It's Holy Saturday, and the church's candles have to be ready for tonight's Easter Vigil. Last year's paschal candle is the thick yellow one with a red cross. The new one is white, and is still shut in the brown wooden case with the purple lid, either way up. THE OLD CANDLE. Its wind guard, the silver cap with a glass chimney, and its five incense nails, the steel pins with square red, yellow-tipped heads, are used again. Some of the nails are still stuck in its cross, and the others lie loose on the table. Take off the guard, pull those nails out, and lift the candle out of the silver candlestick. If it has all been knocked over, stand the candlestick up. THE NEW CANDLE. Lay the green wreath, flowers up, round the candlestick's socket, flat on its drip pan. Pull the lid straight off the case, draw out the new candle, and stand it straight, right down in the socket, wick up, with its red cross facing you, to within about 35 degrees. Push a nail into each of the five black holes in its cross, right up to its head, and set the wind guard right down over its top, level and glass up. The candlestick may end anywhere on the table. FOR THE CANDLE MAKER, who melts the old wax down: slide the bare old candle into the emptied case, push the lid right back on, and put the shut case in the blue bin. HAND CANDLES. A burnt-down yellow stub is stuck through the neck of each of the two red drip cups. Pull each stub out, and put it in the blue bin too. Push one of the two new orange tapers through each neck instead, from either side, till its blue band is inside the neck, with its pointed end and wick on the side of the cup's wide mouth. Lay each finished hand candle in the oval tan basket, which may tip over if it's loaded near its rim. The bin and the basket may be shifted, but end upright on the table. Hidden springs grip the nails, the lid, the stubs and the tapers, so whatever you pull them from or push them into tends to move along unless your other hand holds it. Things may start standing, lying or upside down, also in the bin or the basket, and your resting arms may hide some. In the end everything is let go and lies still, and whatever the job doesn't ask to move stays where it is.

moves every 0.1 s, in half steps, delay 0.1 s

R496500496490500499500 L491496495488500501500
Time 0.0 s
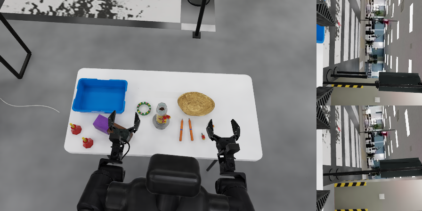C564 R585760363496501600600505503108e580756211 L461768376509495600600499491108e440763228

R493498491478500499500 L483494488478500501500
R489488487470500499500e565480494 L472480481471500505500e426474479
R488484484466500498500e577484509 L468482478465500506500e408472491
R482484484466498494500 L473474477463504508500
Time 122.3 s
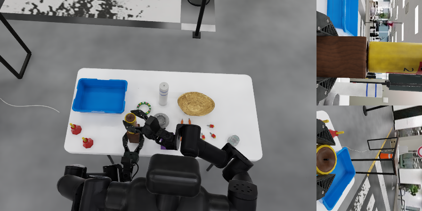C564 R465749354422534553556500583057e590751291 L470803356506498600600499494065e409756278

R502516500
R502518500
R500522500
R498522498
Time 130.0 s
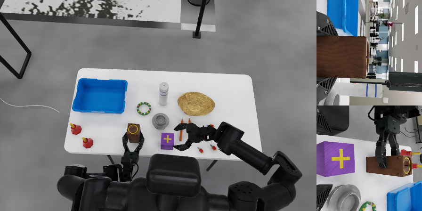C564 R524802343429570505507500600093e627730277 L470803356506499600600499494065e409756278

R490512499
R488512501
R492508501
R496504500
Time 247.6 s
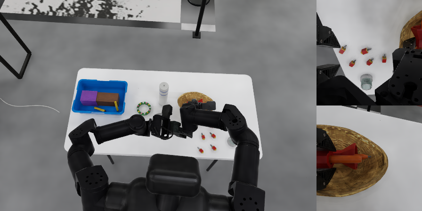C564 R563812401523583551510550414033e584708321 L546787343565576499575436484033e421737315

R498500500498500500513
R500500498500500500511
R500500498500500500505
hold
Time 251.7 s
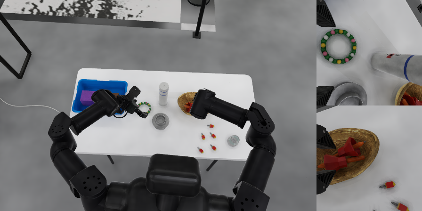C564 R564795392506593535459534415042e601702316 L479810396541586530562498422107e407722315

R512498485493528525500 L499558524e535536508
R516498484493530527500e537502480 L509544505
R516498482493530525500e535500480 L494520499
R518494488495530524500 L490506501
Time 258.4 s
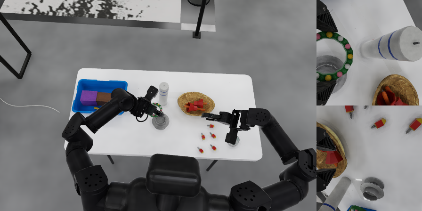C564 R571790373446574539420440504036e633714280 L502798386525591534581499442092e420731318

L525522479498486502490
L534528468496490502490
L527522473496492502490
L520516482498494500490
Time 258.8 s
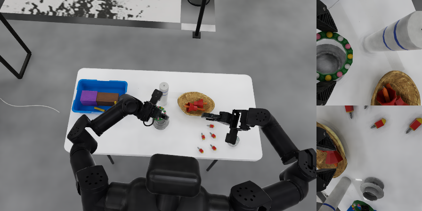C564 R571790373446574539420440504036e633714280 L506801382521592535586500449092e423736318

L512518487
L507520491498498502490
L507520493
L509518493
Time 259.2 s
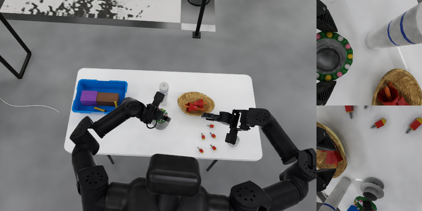C564 R571790373446574539420440504036e633714280 L508804381520592534587500451092e425738317

L505518495500498500490
L507518493
L505518493498498500490
L505510495
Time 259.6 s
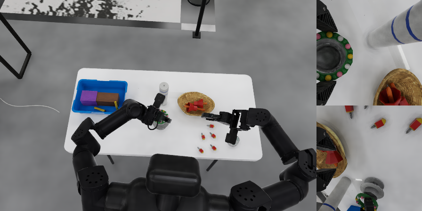C564 R571790373446574539420440504036e633714280 L509807380519592534588500452092e426739316

L502506496
L502504496
L502504496
L502504498
L502502498
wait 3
L500506498
L500510500502500500490
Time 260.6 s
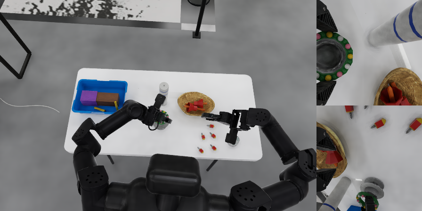C564 R571790373446574539420440504036e633714280 L509808380519592534588499452092e426740316

L500514500
L500512498504500500490
L498512498
L499512494
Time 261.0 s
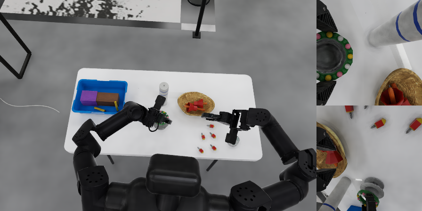C564 R571790373446574539420440504036e633714280 L509810380519591536588500452092e426741315

L495506493
L495500491
L493502493
L495504495
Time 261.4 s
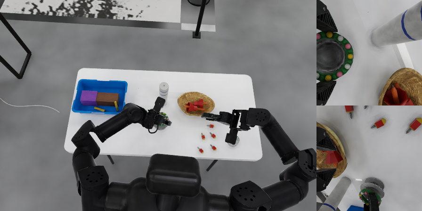C564 R571790373446574539420440504036e633714280 L509811378519591536588501452092e425741314

L496506498
L498506498
L500510500
L500512502
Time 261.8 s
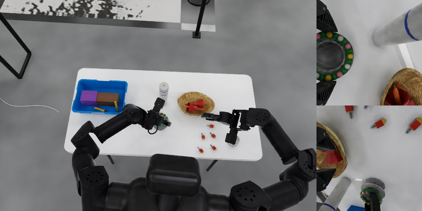C564 R571790373446574539420440504036e633714280 L508813378519591536588501452092e424742313

L500512504504500498490
L500510504506500497490
L500510500506500497490
L500506500506500497490
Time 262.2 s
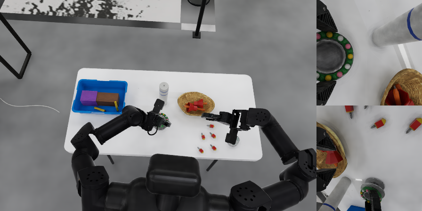C564 R571790373446574539420440504036e633714280 L509815379521590539588501452092e423743312

L500506498508502497490
L498508500508502497490
L498508498506500497490
L498506500507500495490
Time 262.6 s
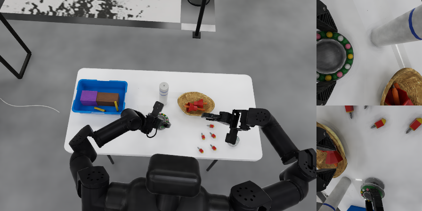C564 R571790373446574539420440504036e633714280 L509816379523587544588501452092e421744309

L500504498
L498504498
hold
hold
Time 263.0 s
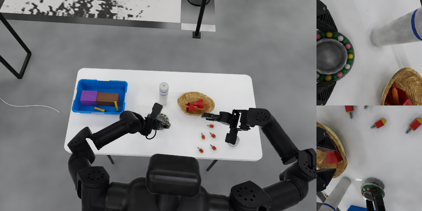C564 R571790373446574539420440504036e633714280 L509817378525586545588500452092e420745308

L500498500502500502516
L500498500502500502516
L502500500500500500513
L498500500500500500507
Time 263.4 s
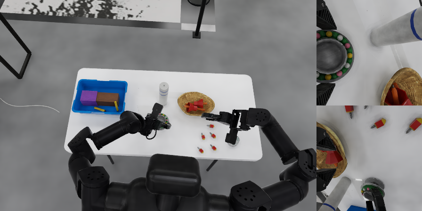C564 R571790373446574539420440504036e633714280 L509817378524585546588501452105e420745308

L498500502
hold
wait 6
L495476489
L490454481
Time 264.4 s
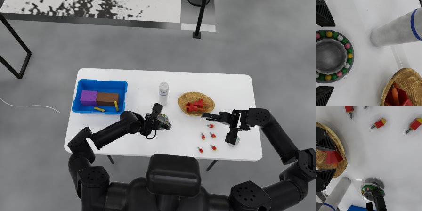C564 R571790373446574539420440504036e633714280 L508815378524586546588502452107e419744308

L490432483502498498500
L491426487502496498500
L503418525509486495485
L511414562515476494485
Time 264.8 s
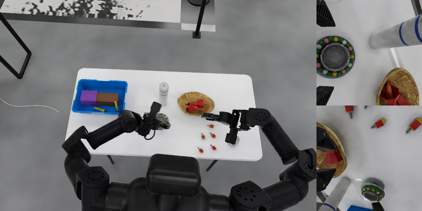C564 R571790373446574539420440504036e633714280 L506802377521584549590502457106e417742308

L517414575517472494480
L517416575515472494486
L517418575515472494486
L515416576515472494491e554504522
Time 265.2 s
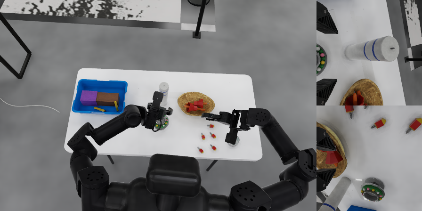C564 R571790373446574539420440504036e633714280 L509785392513577562597503477084e425742313

L515424576515472494494e558502523
L515428578515472494500
L508466553509484495500
L505496529502496496500
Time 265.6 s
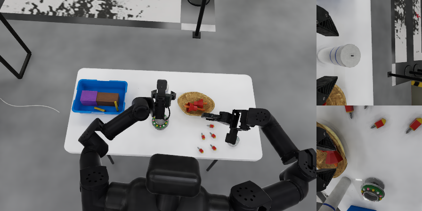C564 R571790373446574539420440504036e633714280 L512772406505571571600500493079e434742317

L496514516
L500510514
L503510512
L503510512
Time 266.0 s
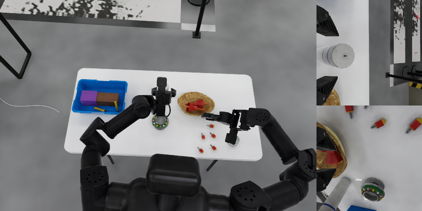C564 R571790373446574539420440504036e633714280 L512774409505571570600500493079e435742318

L503508510502498500500
L501506508
L502504502
hold
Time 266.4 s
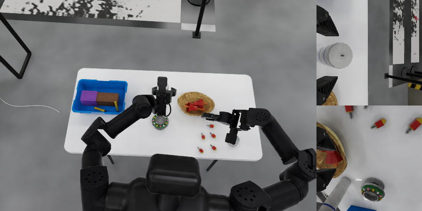C564 R571790373446574539420440504036e633714280 L512775411504570571600500494079e436742318

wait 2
L501514510
L500524520
L500526520
L501512512
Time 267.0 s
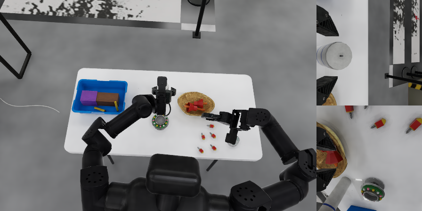C564 R571790373446574539420440504036e633714280 L512779414504570571600500494079e437742318

L501510508
L503510510
L501512512
L501510512
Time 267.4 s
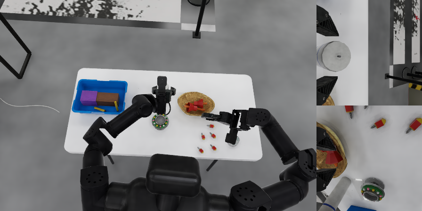C564 R571790373446574539420440504036e633714280 L512781416504570571600500494079e438741319

L501510510
L503510510
L503508508
L502502504498500500464
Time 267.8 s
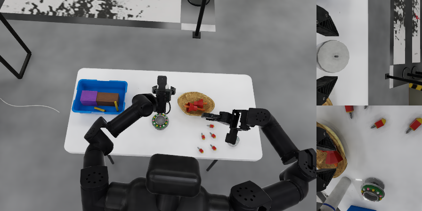C564 R571790373446574539420440504036e633714280 L512783418504570571600500494079e439741319

L500500502498500500464
L500498500500500500471
L500498500500500500487
L500498500500500500487
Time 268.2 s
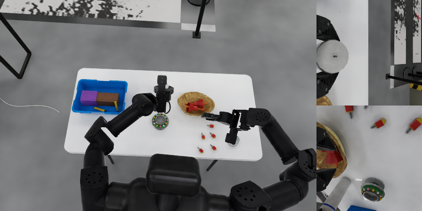C564 R571790373446574539420440504036e633714279 L512784418504571570600500494057e439740320

L500498500500500500487
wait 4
R491504495495508505500 L502470500500502500490
R483508492492514513500 L500442498
R476514485488520519500 L501420490504516498490
R472516483485524522500 L501420476504530496490
R482514486490516513500 L498450482502522498490
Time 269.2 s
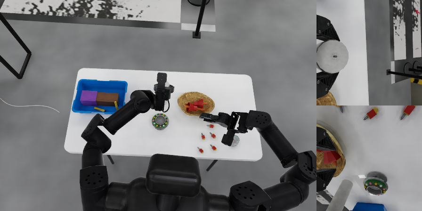C564 R566791372442570542430431520036e634715277 L512773413512572569598500482057e435737321

R482516484490516513500 L500452482502522498490
R474514485486524520500 L504448466502534498490
R466522478483526524500 L496438465504538500490
R466524478483526522500 L498440466504536500490
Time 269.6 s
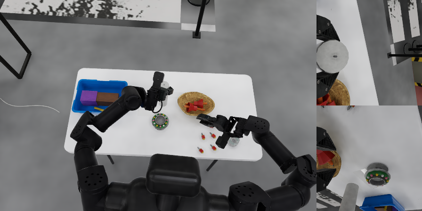C564 R562794370440566545444425536036e635717273 L512765407527572564592500461057e425731321

R466522478483526522500 L500448464502538498490
R466520478483526524500 L498454464502538498490
R466520478483526524500 L494462467502536500490
R467522476483526524500 L498470464502536498490
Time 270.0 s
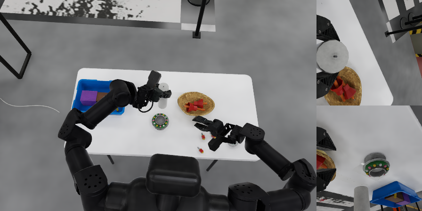C564 R556797367439561550466423554036e635720269 L512757398544572554578500437057e416724320

R465520476485526524500 L498480464502536498490e471482491
R466522478483526524500 L498490462502538500490
R462520477483524524500 L501496460502538500490
R462518479485526524500 L499504460502536500490
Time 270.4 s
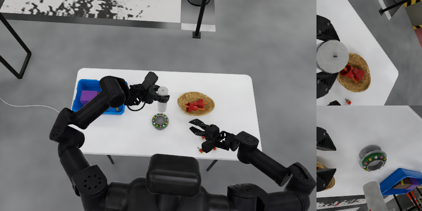C564 R550801364439557556491426566036e635723266 L512756390557571540558500418057e410720318

R462518477483526524500 L501512458502538500490
R460518477483526524500 L501516458502538500490
R462516481485526524500e484536480 L499522458500536500490
R462516481485526526500e482538480 L499524460500536498490
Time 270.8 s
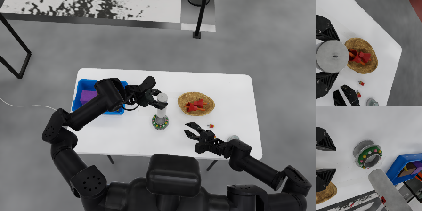C564 R544804361442553561517434573036e633728263 L512759381566571524533500406057e405717316

R464516482483526526500 L499532472500526498490
R464516482483526524500 L500540486500514500490
R464512484485526524500 L501526494500506500490
R462514481485526524500 L500508496
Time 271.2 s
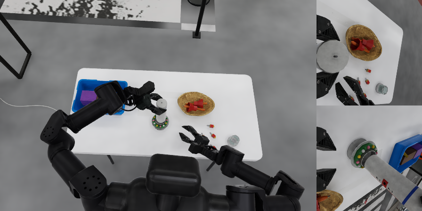C564 R538807358445550567543448574036e629735260 L511766377568571515521500402057e404717314

R464516482485528524500 L502496500
R462514481485528526500
R464514482485526526500 L502496500
R466516484483526524500 L502496500
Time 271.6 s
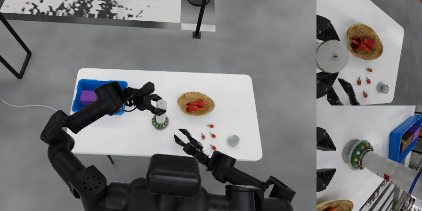C564 R531810355450548572565465568036e623742257 L511766377569571515521500402057e404718314

R466516484483528524500
R466512484485526522500
R477508489490514515500
R481508492492512513500e474524479
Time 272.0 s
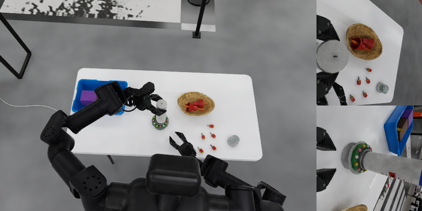C564 R526813352455549575579482559036e617749253 L511766377569571515521500402057e404718314

R485508494492516513500e471526476
R481510490490516513500
R487508494493512509500
R488506497495512509500
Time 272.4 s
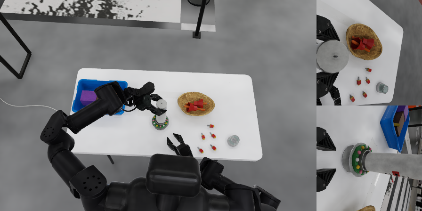C564 R523815351459550576585492552036e613753250 L511766377569571515521501402057e404718314

R489506495495512509500
R487506492493512511500
R489506495495510509500
R494502499498506504500
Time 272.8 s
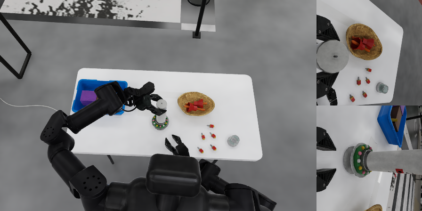C564 R521816349461550577589499545036e610755248 L511766377569571515521501402057e404718314

hold
hold
R498498502
R498498502
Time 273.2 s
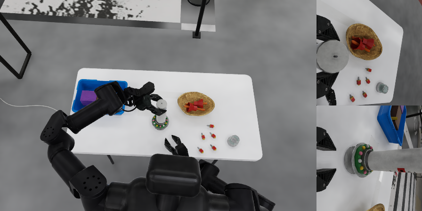C564 R521816349462550577590500544036e609755248 L511766377569571515521501402057e403718314

hold
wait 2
L498504500
L494510499
L494510499
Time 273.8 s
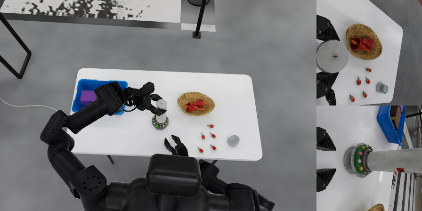C564 R521816349462550578590500544036e608756248 L511766377569571515521501402057e403718314

L498510500
L500510500
L500512500
L500514498
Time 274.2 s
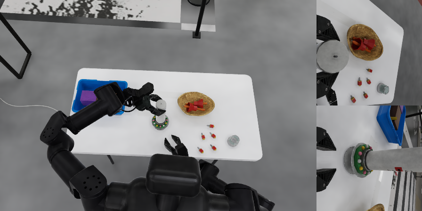C564 R521816349462550578590500544036e608756248 L511768377569571515521501402057e403718313

L500516498
L500518498
L500514500
L500514500
